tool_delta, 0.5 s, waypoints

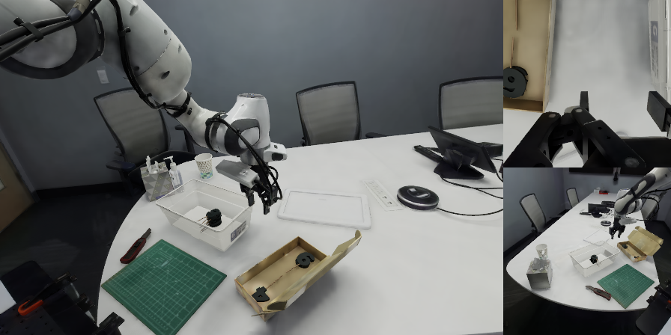R -22 479 659, -3 100 -1, -71 -1 71, 61. Camera 631, -4 46 89, 100 9 0

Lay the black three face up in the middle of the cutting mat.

R532669510502497479501
